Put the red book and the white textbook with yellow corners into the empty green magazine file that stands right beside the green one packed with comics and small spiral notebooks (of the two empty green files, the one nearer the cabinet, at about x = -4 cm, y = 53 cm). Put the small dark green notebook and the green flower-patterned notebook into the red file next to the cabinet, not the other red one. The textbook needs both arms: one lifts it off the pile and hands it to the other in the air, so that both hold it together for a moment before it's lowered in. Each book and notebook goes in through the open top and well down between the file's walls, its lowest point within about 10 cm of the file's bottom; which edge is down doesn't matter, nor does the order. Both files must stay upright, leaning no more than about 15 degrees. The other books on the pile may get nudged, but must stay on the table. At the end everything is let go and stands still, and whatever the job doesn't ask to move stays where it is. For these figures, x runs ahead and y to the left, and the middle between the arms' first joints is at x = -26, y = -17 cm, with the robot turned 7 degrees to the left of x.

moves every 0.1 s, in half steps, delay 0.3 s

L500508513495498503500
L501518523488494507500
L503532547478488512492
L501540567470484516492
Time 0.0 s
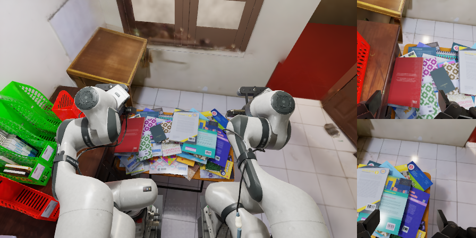C556 R573678378501587549600500498089e559633227 L435679382501587549600499500089e454630231

L500548584465480521488
L499552596462478524494
L498542583468482518495
L500544584468482518493
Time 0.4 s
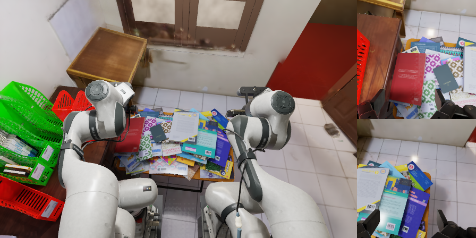C556 R573678378501587549600500498089e559633227 L436683385494591541600504504080e455623239

L500544584465480519493
L500532565470482516493
L504534572469480520494
L505538576467478521494
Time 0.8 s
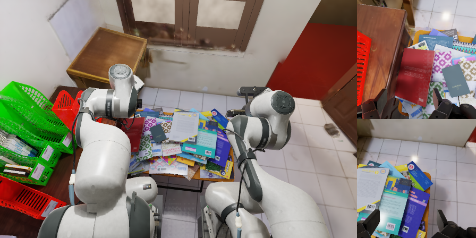C556 R573678378501587549600500498089e559633227 L436691396482595525598516510071e458610261

L504530564473482519500
L508536571473480521494
L507542575470478523494
L505532562475480520495
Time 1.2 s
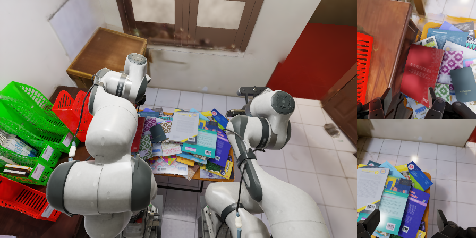C556 R573678378501587549600500498089e559633227 L437697405471595509595528515061e457605282

L508540571475478522494
L508548573474476526494
L507538562479480521494
L514548567477480522500
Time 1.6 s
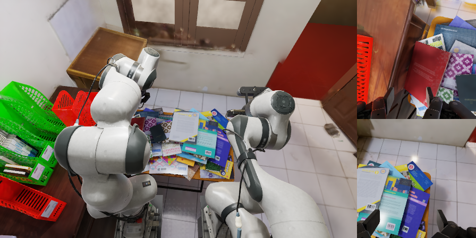C556 R573678378501587549600500498089e559633227 L438703413461592494590540518055e453605303

L516556567476478526500
L513544556481482523500
L517556557479482527500
L513564556478482531500
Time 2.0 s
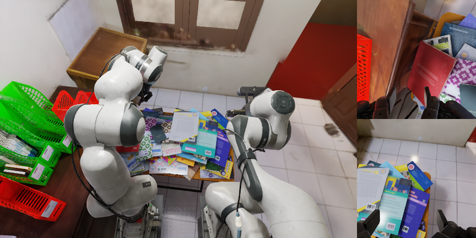C556 R573678378501587549600500498089e559633227 L438710420452585479583552520048e448611324

L509552547481484528500
L510564545481484530500
L507570540480484534500
L504560535485486531500
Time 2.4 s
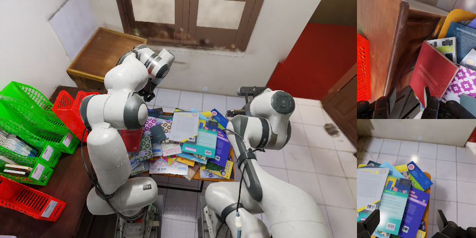C556 R573678378501587549600500498089e559633227 L439719426443575467574564520048e448623343

L505570531484486533500
L505570526484488533500
L501566523486488533500
L504546520490492526500
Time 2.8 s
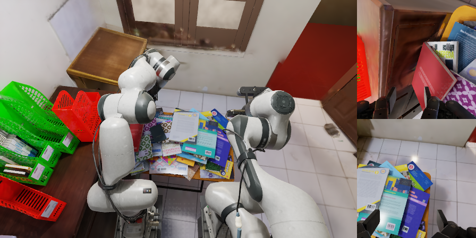C556 R573678378501587549600500498089e559633227 L440730430436563456563576517048e453639358

L504538516493492523500
L503528511494494519500
L501522511496494520500
L502520509497494518500
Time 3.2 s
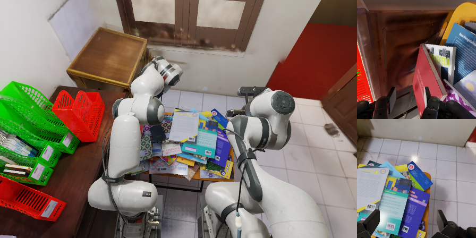C556 R573678378501587549600500498089e559633227 L440741432430550449552585512048e459656366

L502518507497496516500
L502514507496496513500
L503510505496498513500
L501508504497498512500
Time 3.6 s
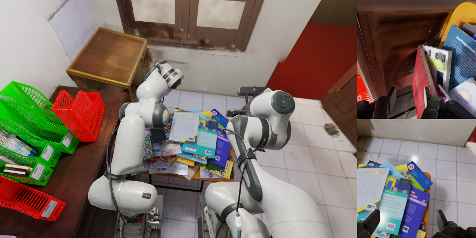C556 R573678378501587549600500498089e559633227 L440746432428544447545588511048e463666369

L501508504497498512500
L501504504497500510500
L501498504498500508500
L503494505496500505500
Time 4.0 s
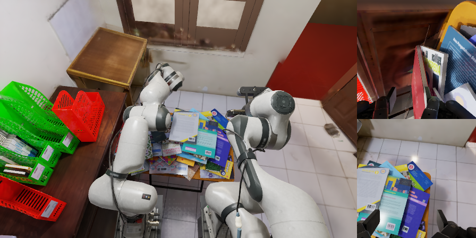C556 R573678378501587549600500498089e559633227 L440750432427540445541591511048e465673370

L501488504
L501486504
L501486502
L499486502
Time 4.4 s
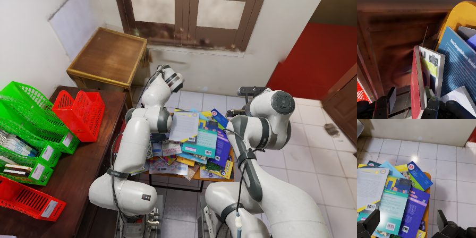C556 R573678378501587549600500498089e559633227 L440752433426538444539591511048e466678370

L501488502
L501494502
hold
hold
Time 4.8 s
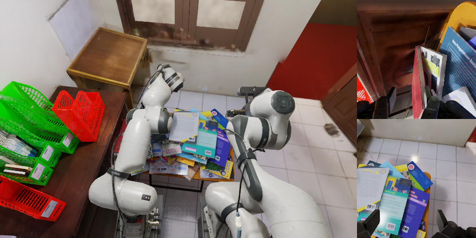C556 R573678378501587549600500498089e559633227 L440751433426537444538592510048e467679370

hold
hold
hold
hold
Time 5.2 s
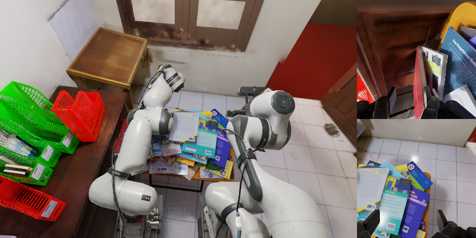C556 R573678378501587549600500498089e559633227 L440750433425536444538592509048e468680370

hold
L497504495
L493508494
L489520486
L485530481
L480540477
L478544477
L476538476
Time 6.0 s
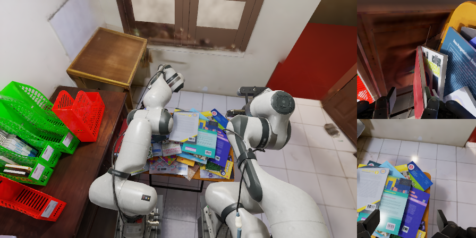C556 R573678378501587549600500498089e559633227 L440751433425535444537592509048e467681370

L476528474
L478516475506500500500
L479508473507500498500
L479506473507500498500
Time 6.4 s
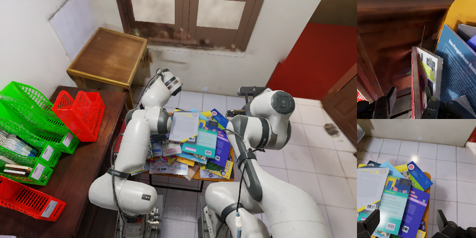C556 R573678378501587549600500498089e559633227 L436757430425534443537593506048e465680371

L479506471507500498500
L478506468507500498500
L478508468507500498500
L483508472507500498500
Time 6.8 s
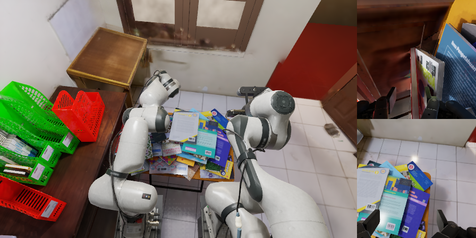C556 R573678378501587549600500498089e559633227 L432758428425533443536593506048e463677371

L488508476507500496500
L494500479507500496493
L495492482509500497493
L495482482509500498483
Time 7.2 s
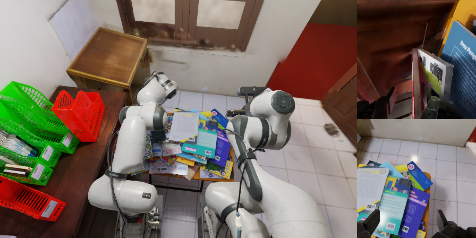C556 R573678378501587549600500498089e559633227 L429759426425533443536593506048e461673371

L493476481509500498488
L491470481507500498473
L488468478507498498482
L486470477507498498472
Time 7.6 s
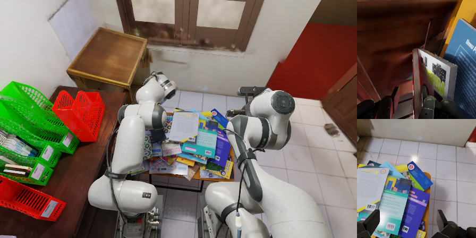C556 R573678378501587549600500498089e559633227 L428758425424533443536593506034e460670370

L486474477507498498482
L505466476506498500487
L529458473506498500487
L528460475506498500487
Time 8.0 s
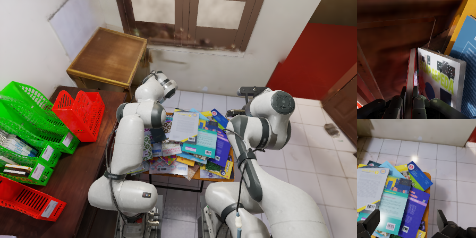C556 R573678378501587549600500498089e559633227 L428756424425534444537593506013e460667370

L544458471
L548458470
L549458467
L537462467
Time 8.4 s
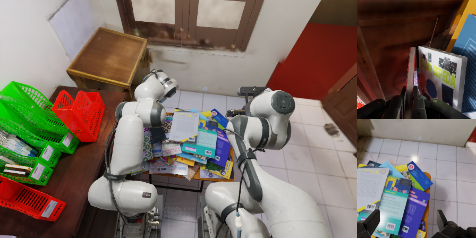C556 R573678378501587549600500498089e559633227 L430753424425535445538592507013e460664369

L532464468
L528466469
L526466468499494502490
L526466470499494502490
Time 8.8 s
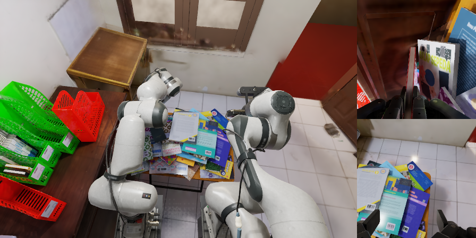C556 R573678378501587549600500498089e559633227 L435751424424537446539592508013e462662368

L525466472501494502490
L527466472
L528466475
L524466476
